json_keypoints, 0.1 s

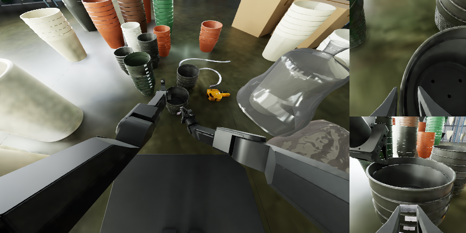R 623 -30 173, 92 39 -1, 39 -92 2, 20. L 758 112 186, 71 1 -71, 2 -100 1, 24. Base. Camera 218 24 768, 50 1 -86, 1 -100 -1
{"right": {"points": [512.9, -76.7, 173.4, 615.4, -11.3, 172.1, 631.0, -47.7, 173.0]}, "left": {"points": [672.7, 111.1, 270.4, 758.2, 89.9, 186.0, 757.4, 133.8, 185.6]}, "base": [0.0, 0.0, 0.000]}

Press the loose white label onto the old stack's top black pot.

{"right": {"points": [515.6, -75.4, 174.4, 619.1, -12.3, 173.5, 632.8, -44.4, 174.4]}, "left": {"points": [671.8, 112.1, 267.7, 756.8, 92.0, 182.7, 755.9, 134.7, 182.4]}}
